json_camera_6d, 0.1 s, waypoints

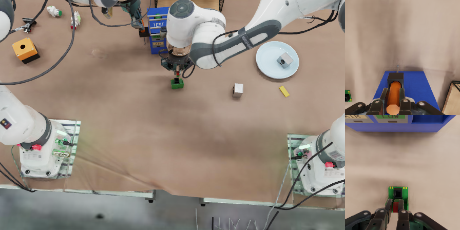R 22 -173 1096, 0 34 94, 100 -9 3, 12. L -124 -359 1095, 21 36 91, -9 -92 39, 17. Camera 1061, 0 -34 -94
{"right": {"position": [0.022, -0.173, 1.096], "rotation": [-0.099, -0.934, 0.342, 0.995, -0.093, 0.032], "gripper": 0.012}, "left": {"position": [-0.124, -0.359, 1.095], "rotation": [-0.972, 0.168, 0.162, -0.095, -0.918, 0.386], "gripper": 0.017}}

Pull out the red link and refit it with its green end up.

{"right": {"position": [0.022, -0.173, 1.097], "rotation": [-0.100, -0.935, 0.340, 0.995, -0.095, 0.031], "gripper": 0.000}, "left": {"position": [-0.126, -0.358, 1.091], "rotation": [-0.972, 0.170, 0.161, -0.094, -0.913, 0.398], "gripper": 0.000}}
